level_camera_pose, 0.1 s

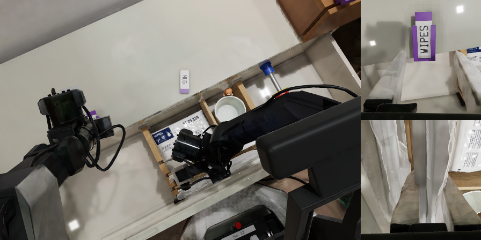R 78 810 32, -1 100 0, -44 0 90, 22. L -213 679 110, -10 94 33, 96 1 28, 56. Camera 762, 0 98 19, 100 0 0
R519702258499600500456500590022 L447670278490594533596501528056

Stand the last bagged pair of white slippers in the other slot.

R519704258499600500456500590000 L447670278490594533596501527056
